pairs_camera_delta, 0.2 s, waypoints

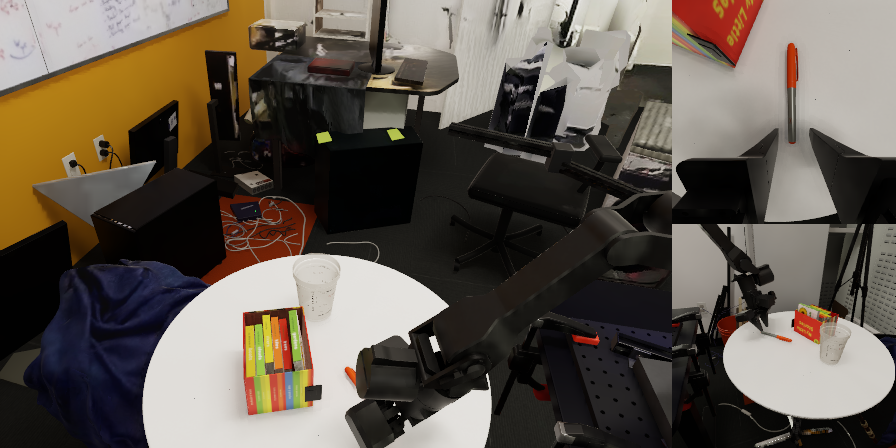R 88 289 666, -24 58 78, 84 -28 47, 35. Camera 650, 4 -82 -57

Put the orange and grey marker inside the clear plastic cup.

position x=-2 y=+16 z=+11 rotation rx=-0.1 ry=+0.0 rz=+0.0 grip=+1
